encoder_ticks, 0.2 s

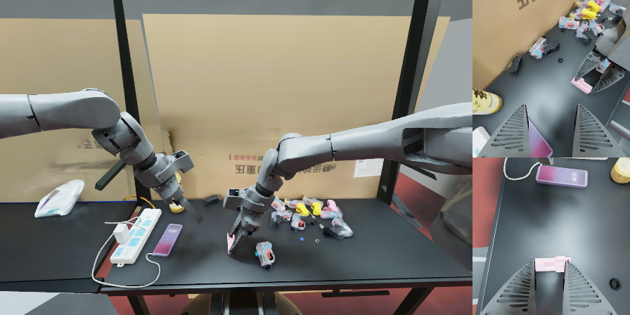R joints 4 -33 -109 -99 54 -43 31, 213 36 24, -1 37 -93, 100 2 0, 53. L joints -10 72 96 -121 -88 63 -3, 244 176 138, 26 -32 -91, -76 -65 1, 92. Base. Camera -243 26 589, 89 0 -46, 1 -100 1
2091,1676,811,921,2667,1562,2403,53,1934,2871,3144,676,1052,2767,2012,92,0,0,2048

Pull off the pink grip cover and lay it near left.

2103,1671,812,909,2673,1553,2406,12,1934,2871,3144,676,1051,2767,2012,92,0,0,2048
